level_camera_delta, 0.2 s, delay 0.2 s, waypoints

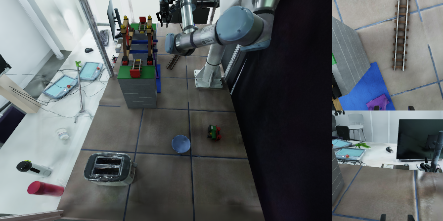R 30 687 1819, -82 57 -6, -8 -1 100, 32. L -8 587 1288, 1 100 -4, 94 -2 -34, 42. Camera 1019, 1 82 57, 100 -1 0

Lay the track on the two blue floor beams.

R500500501500499500501 L525647553500500500501
